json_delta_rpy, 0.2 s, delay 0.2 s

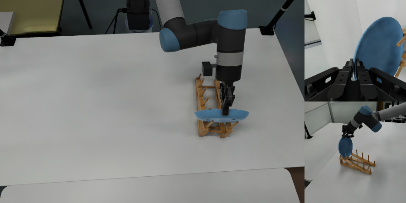R 829 335 269, 67 8 -74, -74 17 -65, 5. Camera 1078 87 864, -42 0 -91, 0 100 1

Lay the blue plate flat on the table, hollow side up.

{"arm": {"position": {"x": 3.4, "y": -0.3, "z": 32.2}, "grip": 0.00}}
